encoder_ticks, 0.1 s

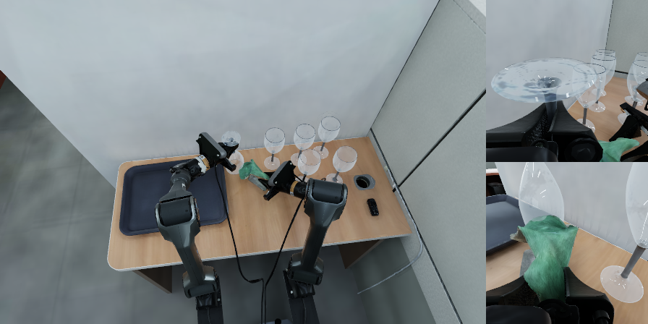R joints -22 112 -37 -76 -59 23, 373 -88 61, 62 67 -41, 73 -69 -2, 29. L joints 5 108 -60 79 -61 -48, 444 14 195, 56 -81 -18, -82 -57 0, 7. Camera -173 26 1047, 54 -4 -84, -11 -99 -3
1798,3323,1625,1182,1379,2312,29,2102,3273,1367,2945,1349,1503,7

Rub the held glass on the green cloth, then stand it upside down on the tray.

1788,3317,1635,1166,1373,2303,0,2107,3277,1357,2966,1328,1498,0
